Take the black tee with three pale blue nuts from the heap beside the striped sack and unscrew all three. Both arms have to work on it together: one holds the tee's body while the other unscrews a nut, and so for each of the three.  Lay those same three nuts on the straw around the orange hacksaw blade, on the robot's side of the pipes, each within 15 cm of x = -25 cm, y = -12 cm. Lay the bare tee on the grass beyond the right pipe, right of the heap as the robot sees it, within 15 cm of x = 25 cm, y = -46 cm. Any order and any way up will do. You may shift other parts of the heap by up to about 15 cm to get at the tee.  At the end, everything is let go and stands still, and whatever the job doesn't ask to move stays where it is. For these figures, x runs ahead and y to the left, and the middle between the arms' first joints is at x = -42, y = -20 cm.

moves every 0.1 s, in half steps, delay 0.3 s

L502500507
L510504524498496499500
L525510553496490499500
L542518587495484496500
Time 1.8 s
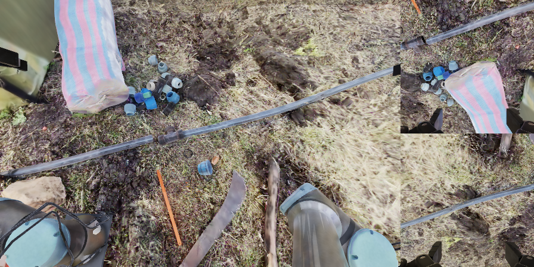C565 R615586335501587549400501501087 L387588341503588547400501503088

L563530624493478496500
L585546657491472495500
L608568686488466497500
L630594709488460497500
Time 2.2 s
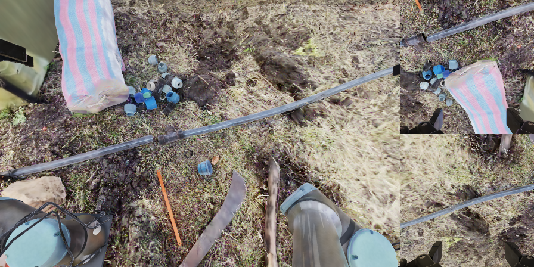C565 R615586335501587549400501501087 L389589346501589545400502499088

L607580665490468497500
L625604676490466497500
L642632681492462500500
L617610645494470500500
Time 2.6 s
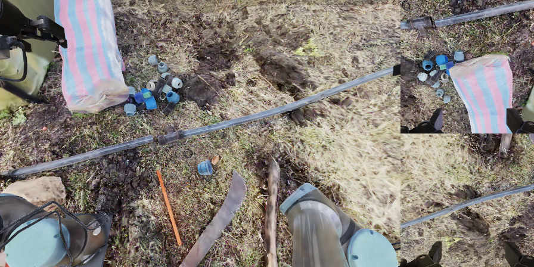C565 R615586335501587549400501501087 L401596367497591541401503486088

L637644657494466500500
L654678660496462501500
L626650627498470501500
L646686630497466503500
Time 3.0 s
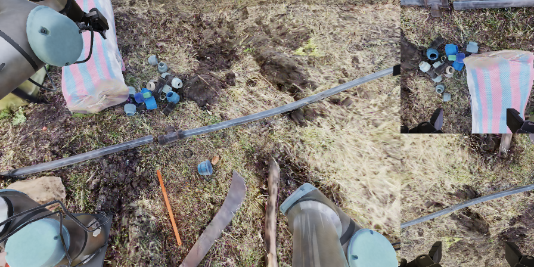C565 R615586335501587549400501501087 L415610387492593537404503472088

L607640592499476502500
L627678596499470504500
L639712595501468504500
L614678576501472502500
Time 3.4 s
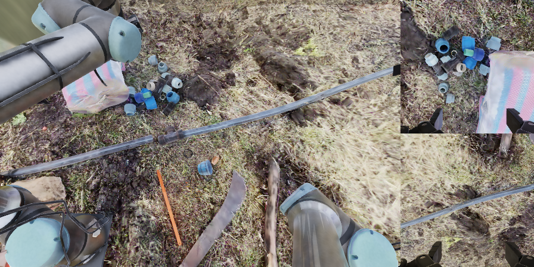C565 R615586335501587549400501501087 L432629404486593534409502459088

L626708571503470505500
L624724560505470505500
L598680544503476503500
L597694538505476504500
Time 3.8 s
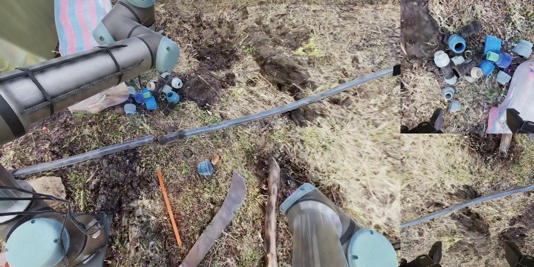C565 R615586335501587549400501501087 L446651415481593531415500448088

L592692528505476504500
L586690520505478504500
L575672513505480504500
L556634507503486503500
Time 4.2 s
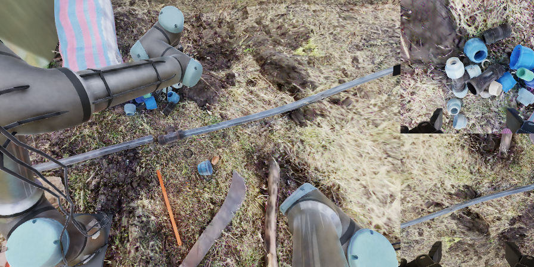C565 R615586335501587549400501501087 L459674421476592530421500439088

L536590504503490503500
L522552502
L512528501
L506514500
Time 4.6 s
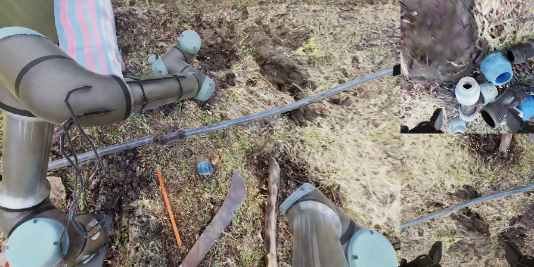C565 R615586335501587549400501501087 L468695423472591530426500432088

L504506501
L504504501
hold
hold
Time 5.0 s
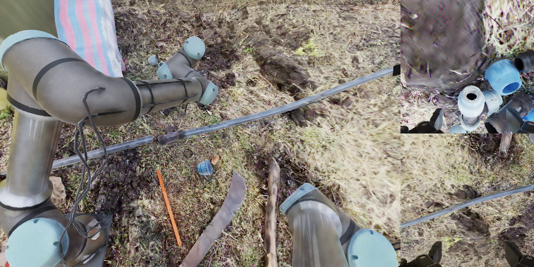C565 R615586335501587549400501501087 L470700423471591530428500431088

hold
hold
hold
hold
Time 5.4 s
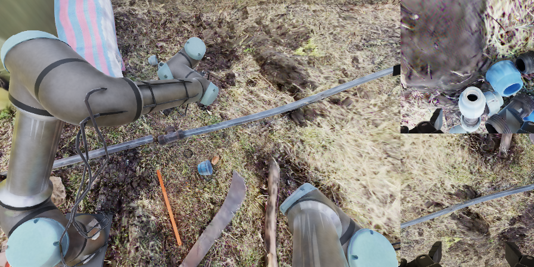C565 R615586335501587549400501501087 L470700423471591530428500431088

L498504501498500499484
L495508505498500499484
L492518508499500498481
L486526513499500498481
L485532515501500498485
L485536517500500500495
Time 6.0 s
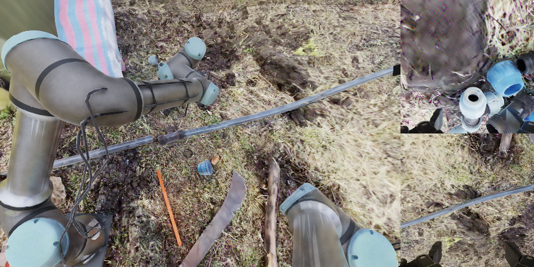C565 R615586335501587549400501501087 L470700424471591530428500431085

L485538517
L483540516
L484540514
L484540514
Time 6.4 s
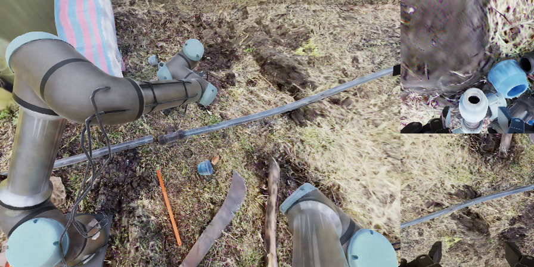C565 R615586335501587549400501501087 L469704425472591530428500431068

L484538514
L486538513
L487532511
L489528509
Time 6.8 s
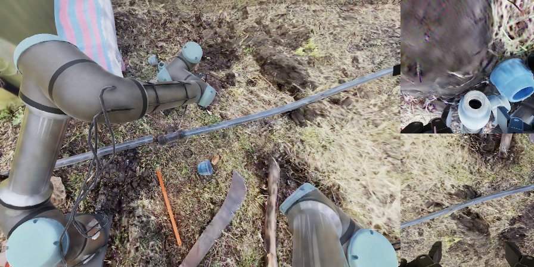C565 R615586335501587549400501501087 L467708427471591530428500431067

L492518508500500500460
L495510505500500500460
L495504503500500500460
L496502501
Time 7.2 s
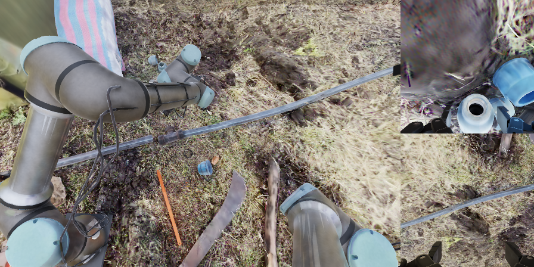C565 R615586335501587549400501501087 L466712428471591530428500431067

L498498506500500500460
L505492505501500498460
L511486513501500498460
L515480521501500498460
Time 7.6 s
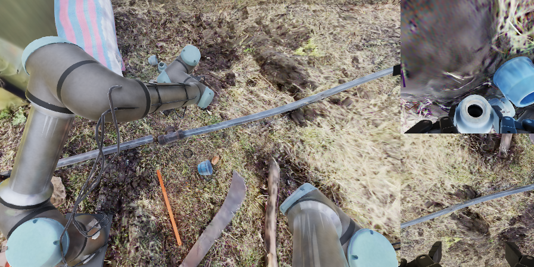C565 R615586335501587549400501501087 L466713428471591530428500431052

L519478528
L520478531
L520478531
L520476531
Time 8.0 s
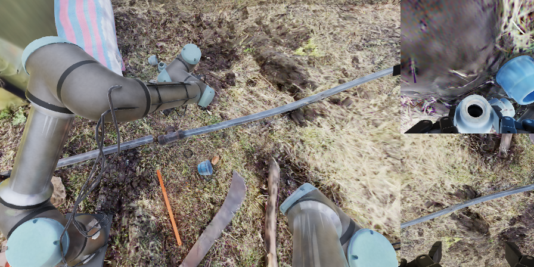C565 R615586335501587549400501501087 L467712430472591530428500431052

L517472528
L516468525
L511464520
L508460517
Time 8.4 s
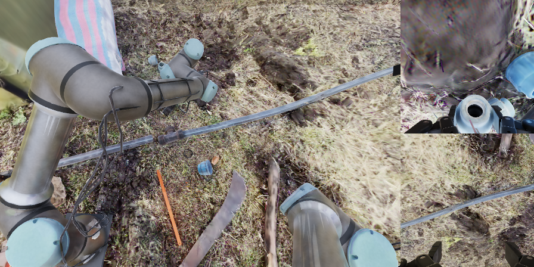C565 R615586335501587549400501501087 L469709433472591530427500431052

L503456511
L502452509
L502448509
L500446506
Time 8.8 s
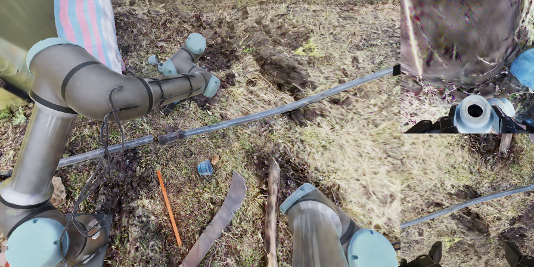C565 R615586335501587549400501501087 L472705436472591530427500431052

L500446506
L500446506
L501446504
L501448504
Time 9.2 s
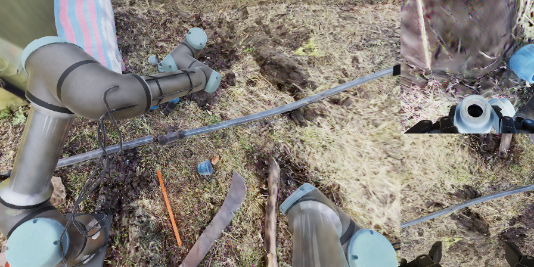C565 R615586335501587549400501501087 L472700437472591530427500431052

L501448504
L501448504
L501452504
L499456504
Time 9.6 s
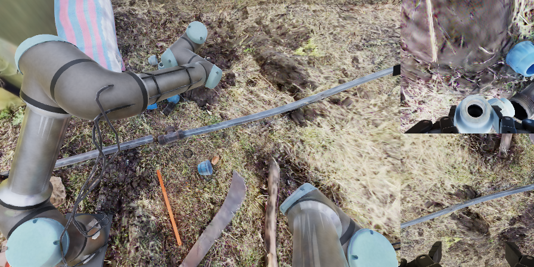C565 R615586335501587549400501501087 L472695437472591530427500431052

L499468504
L499476504
L498484501
L498490501
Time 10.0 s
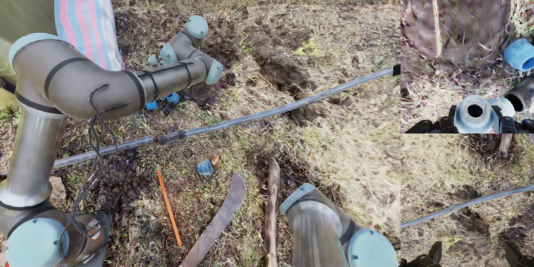C565 R615586335501587549400501501087 L473689437472591530427500431052

L498492501
L498494501
L498494501
L498496501
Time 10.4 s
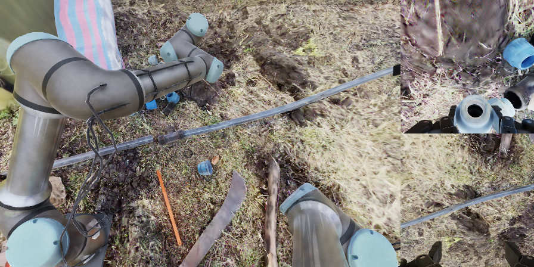C565 R615586335501587549400501501087 L473688438472591530427500431052

hold
hold
hold
hold
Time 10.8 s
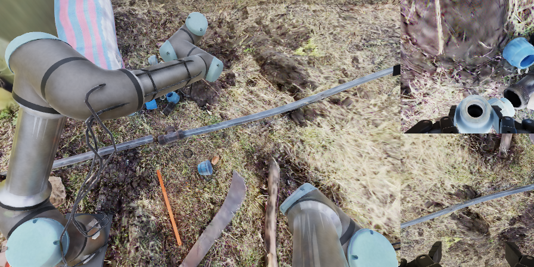C565 R615586335501587549400501501087 L472687438472591530428500431052

hold
L518496488499504498490
L565486454497514487490
L634466399493530473490
L708444328490548456490
L683450346490542462490
L720428286489556449490
L664444332492544462490
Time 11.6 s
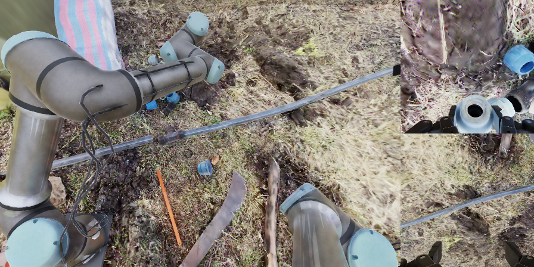C565 R615586335501587549400501501087 L476686435475592530426502433052

L695420266489560451490
L646438315492548462490
L670414242489564451490
L626432296492550462490
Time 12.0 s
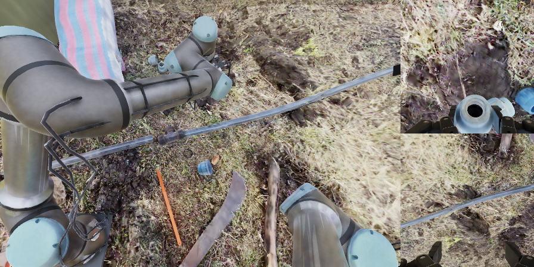C565 R615586335501587549400501501087 L501679414499596529415514449052

L638408231489564451490
L599428289492550462490
L599410237490562454490
L570432297493548465490
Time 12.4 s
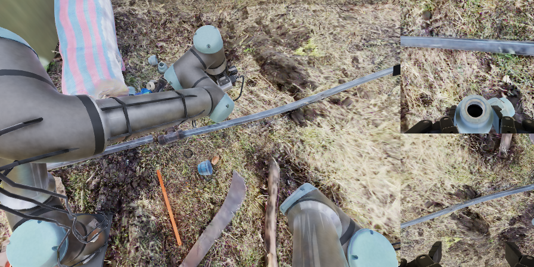C565 R615586335501587549400501501087 L521670389522595523410529468052

L562422266492556460490
L547422268492554462490
L533432295493548467490
L519450350494536477490
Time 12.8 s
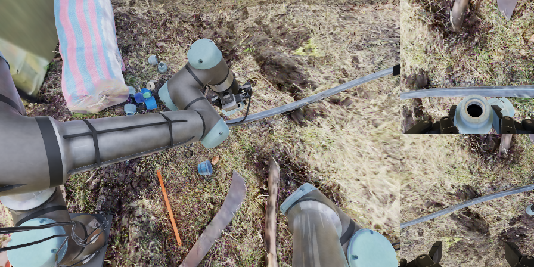C565 R615586335501587549400501501087 L534660361543590512411544488052

L510470405496522486490
L504486447498512493490
L501494473499506496490
L502500486
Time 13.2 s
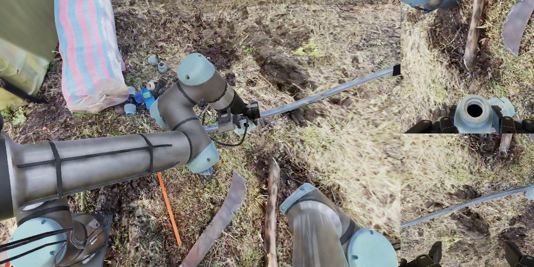C565 R615586335501587549400501501087 L539650334557582498418557505052

L500502492
L501502496
hold
hold
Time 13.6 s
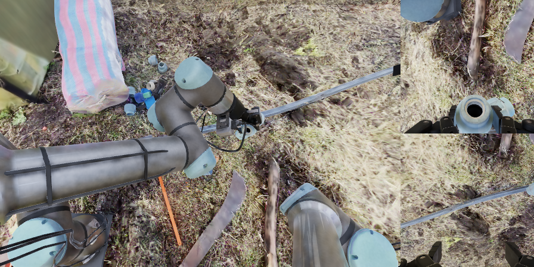C565 R615586335501587549400501501087 L539649330559581495420559508051

hold
R497504503499500502500
R489516511497502510500
R473534522492506521500
R454558537484510535500
R431582547476514547500
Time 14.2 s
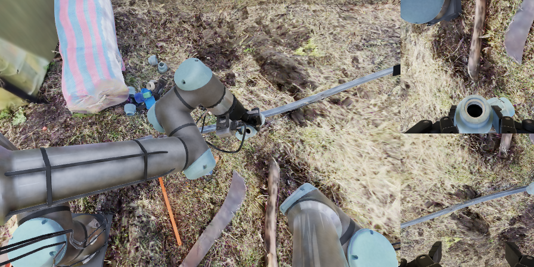C565 R615586335501587549400501501087 L540649329560580495420560508051

R408604555467520557500
R384624557457524565500
R360640554446528568500
R341652547434532566500
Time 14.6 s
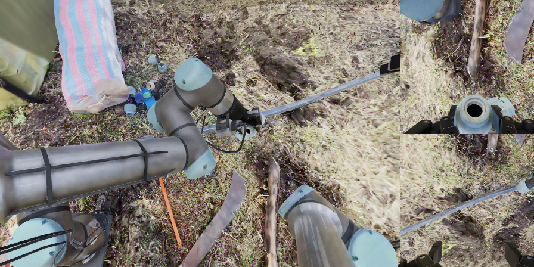C565 R611592339492589545401489505087 L540649329559580495420560508051

R324658534424534564500
R314662518416536555500
R308660502412534548500
R311654486410534539500
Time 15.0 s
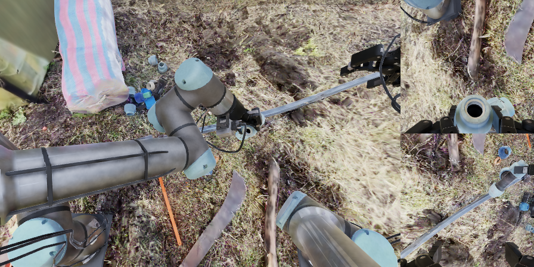C565 R595608346471591528409465520087 L540649329559580495420560508051

R319644472411530529500
R334630462415528520500
R354614457424524512500
R381592456438518507500
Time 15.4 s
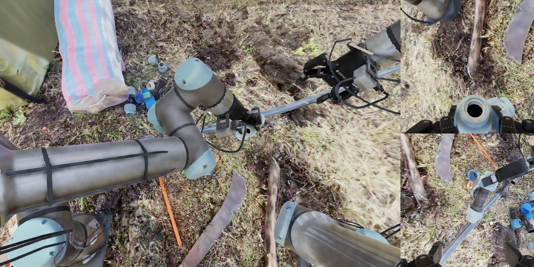C565 R573627347453588502422458546087 L540649329559580495420560508051

R412568465453512503500
R444544476470508502500
R467526484481504501500
R484514491490502499500
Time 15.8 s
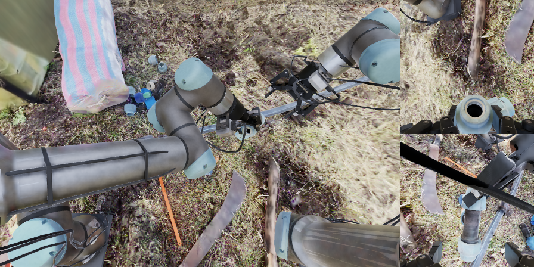C565 R555641343446582479430471566087 L540649329559580495420560508051

R491508495
R497504497
hold
hold
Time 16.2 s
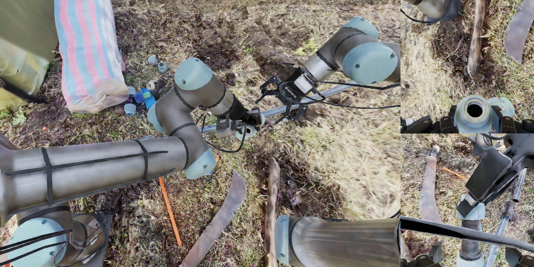C565 R550645340445579473432477570087 L540649329559580495420560508051

hold
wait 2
R500500500502500501484 L502494501
R500500500502500501484 L506488502
R500500500502500501479 L511478505501498498490
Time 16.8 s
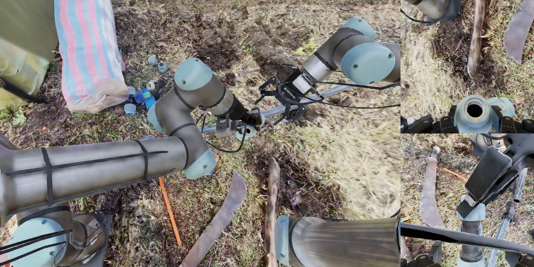C565 R550645340446579472432478570087 L540649329559580495420560508051

R500500500500500500480 L516468509501498496490
R500498500499500502488 L522462510
R500498500499500502490 L524458511
R500498500500500500489 L526458511
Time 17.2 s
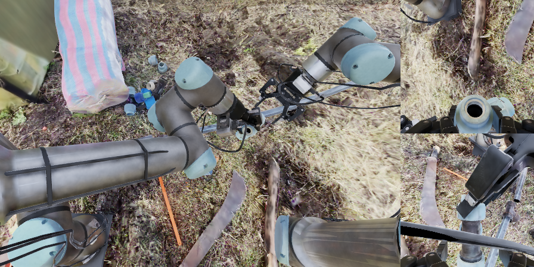C565 R549645340446579472432478570072 L540648329559580495420560508051

R500500500500500500490 L526460511
R499500502500500500494 L522466510
R499500502500500500490 L520470510
R499500502500500500494 L520472510
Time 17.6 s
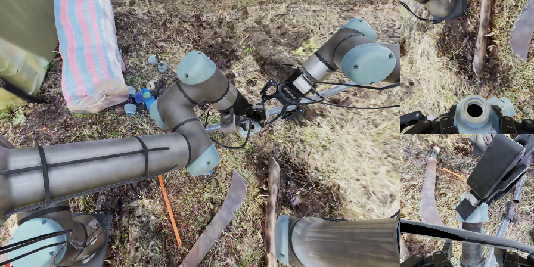C565 R549645340445579472432478570061 L542644330560580495421561507051

R500500500500500500495 L519476507
R500500500500500500490 L517478507
R500500500500500500494 L515482506
R500500500500500500460 L509488505
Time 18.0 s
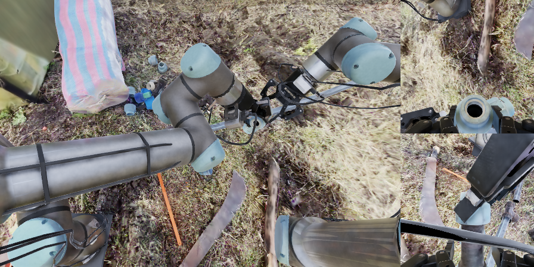C565 R549645340445579472432477570053 L545640332561579496421561507051

R500500500500500500460 L506494502
R500500500500500500460
R500500500500500500460
R500500500500500500465 L502502501502498499517
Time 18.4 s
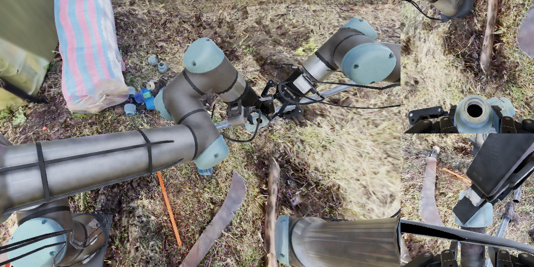C565 R550645340445579472432477570045 L546638333561579496421561507051

R500500500500500500465 L502502501507494498517
R500500500500500500465 L500500500513488497517
L499498498519484497517
L495494496530478496517
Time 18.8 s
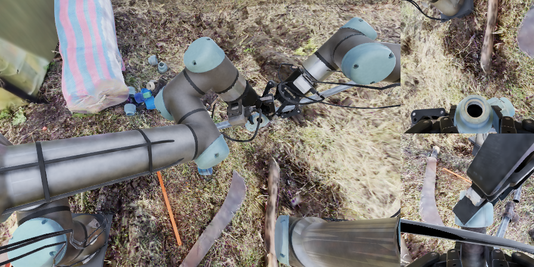C565 R550645340445579472432477570034 L546637333561579496421561507051

L493490496537472496505
L493490496532474497500
L491488495534474497500
L491488495532474497500
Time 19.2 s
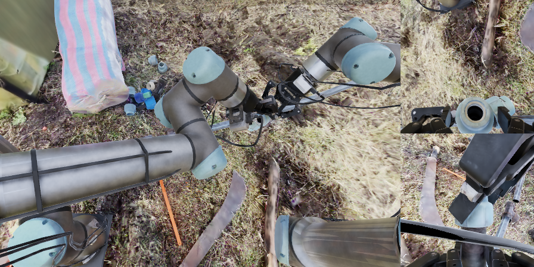C565 R550645340445579472432477570034 L547638333562579506421561507068

L491488495532474497500
L492490498526480497500
L492492498524480496500
L492492498524482496500
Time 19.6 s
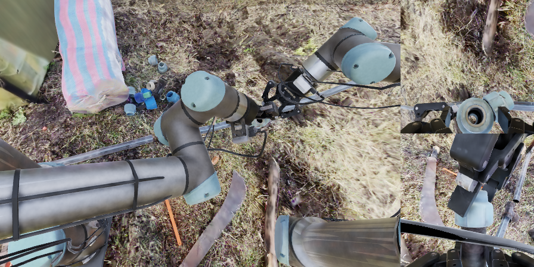C565 R550645340445579472432477570034 L546637332561576522421561507069

L492492498523482498500
L492492498523482498500
L492492498519484497500
L493492496519484497500
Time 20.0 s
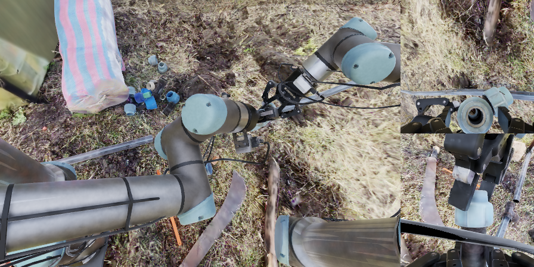C565 R550645340445579472432477570034 L546636332559572536421561507069

L493494496519484497500
L493494496521484498500
L493494496521484498500
L492494498521484500500
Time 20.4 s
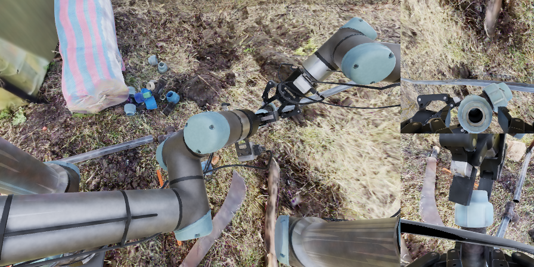C565 R550645340445579472432477570034 L545635332557567548421561507069

L492496498521484500500
L492496498521484500500
L495496496519484499500
L495498496515488500500
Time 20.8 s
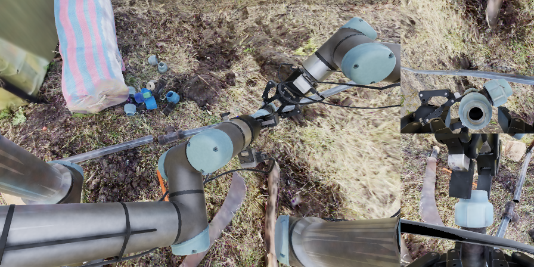C565 R550645340445579472432477570034 L544634331554563556422562507069

L496500499511492499500
L498502499506496500500
hold
hold
